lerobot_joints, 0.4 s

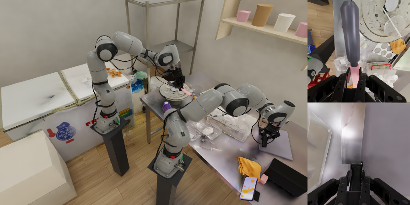R joints -42 46 -3 -82 1 127 -56, 514 -812 43, -2 0 -100, 20 -98 0, 34. L joints -19 -2 -22 -122 -26 132 -108, 404 -131 289, -2 -38 -92, 99 -14 4, 25. Camera -587 -560 1066, 62 43 -66, 58 -82 0
{"right_j1.pos": -41.6, "right_j2.pos": 45.9, "right_j3.pos": -3.2, "right_j4.pos": -82.1, "right_j5.pos": 1.5, "right_j6.pos": 126.7, "right_j7.pos": -56.5, "right_grip.pos": 38, "left_j1.pos": -19.2, "left_j2.pos": -2.2, "left_j3.pos": -21.9, "left_j4.pos": -122.4, "left_j5.pos": -25.6, "left_j6.pos": 131.8, "left_j7.pos": -108.0, "left_grip.pos": 28}

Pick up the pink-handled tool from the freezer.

{"right_j1.pos": -41.7, "right_j2.pos": 46.5, "right_j3.pos": -2.9, "right_j4.pos": -81.1, "right_j5.pos": 1.8, "right_j6.pos": 126.8, "right_j7.pos": -56.8, "right_grip.pos": 0, "left_j1.pos": -20.2, "left_j2.pos": 4.4, "left_j3.pos": -22.4, "left_j4.pos": -115.9, "left_j5.pos": -26.3, "left_j6.pos": 133.0, "left_j7.pos": -111.8, "left_grip.pos": 0}
